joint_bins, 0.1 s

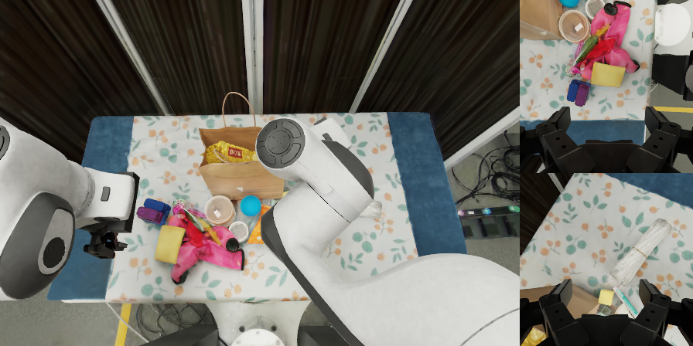R joints 20 -11 0 -143 -32 137 58, 477 -139 247, 28 -28 -92, -85 -51 -10, 76. L joints 1 -42 0 -154 -1 113 45, 331 252 316, 2 -1 -100, -100 -1 -2, 85. Camera 199 -32 896, 38 3 -92, 1 -100 -3

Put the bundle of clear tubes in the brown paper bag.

127 132 127 128 130 131 128 229 128 128 128 128 128 128 128 255
